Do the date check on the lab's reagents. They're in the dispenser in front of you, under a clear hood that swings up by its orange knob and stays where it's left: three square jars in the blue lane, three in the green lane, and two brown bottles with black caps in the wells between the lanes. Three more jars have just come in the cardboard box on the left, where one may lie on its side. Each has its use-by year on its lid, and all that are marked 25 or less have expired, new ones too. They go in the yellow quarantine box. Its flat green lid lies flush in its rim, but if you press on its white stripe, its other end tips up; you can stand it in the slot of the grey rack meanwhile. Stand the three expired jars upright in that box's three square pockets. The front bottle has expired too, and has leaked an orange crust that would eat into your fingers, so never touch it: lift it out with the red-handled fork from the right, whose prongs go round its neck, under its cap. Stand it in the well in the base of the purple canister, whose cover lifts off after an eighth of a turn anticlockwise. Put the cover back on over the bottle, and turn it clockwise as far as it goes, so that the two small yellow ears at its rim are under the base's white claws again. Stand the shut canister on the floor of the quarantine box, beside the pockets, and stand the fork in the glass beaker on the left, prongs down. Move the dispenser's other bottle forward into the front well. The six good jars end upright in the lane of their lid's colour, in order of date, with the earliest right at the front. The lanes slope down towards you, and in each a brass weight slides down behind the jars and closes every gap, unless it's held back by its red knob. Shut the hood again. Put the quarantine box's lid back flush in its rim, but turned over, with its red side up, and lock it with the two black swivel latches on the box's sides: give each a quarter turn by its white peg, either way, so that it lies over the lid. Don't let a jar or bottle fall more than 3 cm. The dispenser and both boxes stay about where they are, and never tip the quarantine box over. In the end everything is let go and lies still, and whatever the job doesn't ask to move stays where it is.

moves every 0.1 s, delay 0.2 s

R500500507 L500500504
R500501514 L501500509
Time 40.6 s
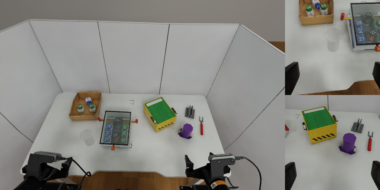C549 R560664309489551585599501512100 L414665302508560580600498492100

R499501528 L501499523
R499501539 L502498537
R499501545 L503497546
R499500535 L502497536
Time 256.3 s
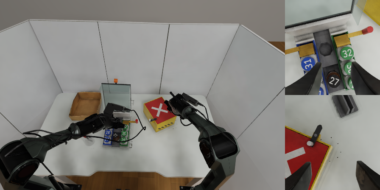C549 R553686379522591536579505438059 L464679361519580557596497472039

L502431528511495496500
L502433531510495496500
L501435532509494496500
L500438532508494497500
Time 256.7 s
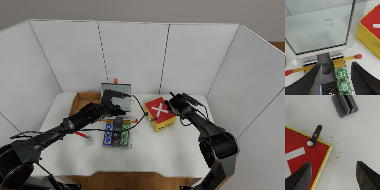C549 R553686379522591536579505438059 L466657369521571567597494476039

L498439528507494497500
L496437526507494496500
L493453530504492499500
L491470533500491502500
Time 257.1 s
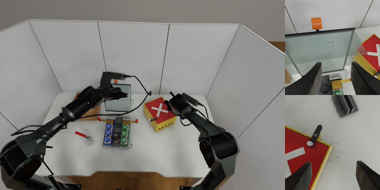C549 R553686379522591536579505438059 L467639378519565574598492482039

L491487527498492503500
L491504521496494504500
L492510516496496504500
L493511515496497504500
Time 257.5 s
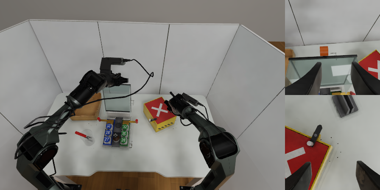C549 R553686379522591536578505438059 L466631388511566575599492492039

L494510513497497504500
L495507511498498503500
L495504509498498502500
L495502509
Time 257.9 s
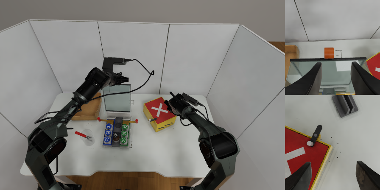C549 R553686379522591536578505438059 L465635391507570572600496495039

L494502508499498502500
L495503508
L495502507499499502500
L495500506
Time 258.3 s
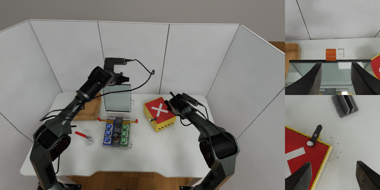C549 R553686379522591536578505438059 L464638394504572569600497497039

L495497504
L496496503
L496495502
L496495502
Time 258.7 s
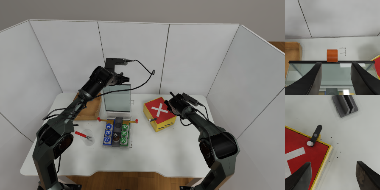C549 R553686379522591536578505438059 L464639394503573569600499498039

L496495502
L497496502
L498497501
hold
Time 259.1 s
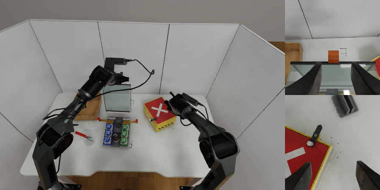C549 R553686378522591536578505438059 L463639395502572569600499498039

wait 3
L501511509
L501523518
L502526519
L503526518
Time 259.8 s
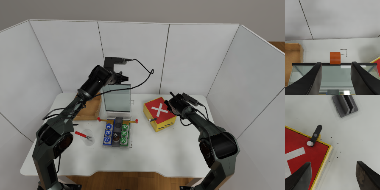C549 R553686378522591536578505438059 L463639396502572569600499498039

L504521515
L504513510
L504508506
L503505504
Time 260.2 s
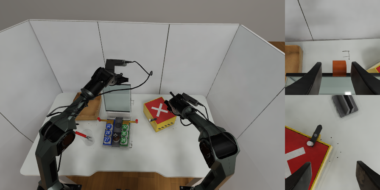C549 R553686378522591536578505438059 L462646401502572569600500498039

L503504503
L503504502
L503503502
L502503502
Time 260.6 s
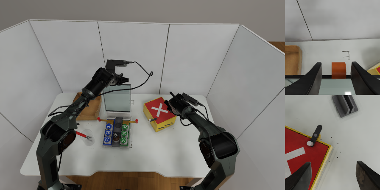C549 R553686378522591536578505438059 L463647402502572569600500498039

L501503501
L501503500500499500461
L500502500500499500461
L500501500500499500475
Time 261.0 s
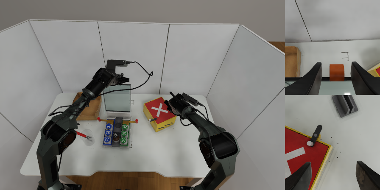C549 R553686378522591536578505438059 L463647402502572569600499498032

L500500500500500500483
L500500500500500500483
L499500500500500500483
L500499494
L500498488
L499497478498500500490
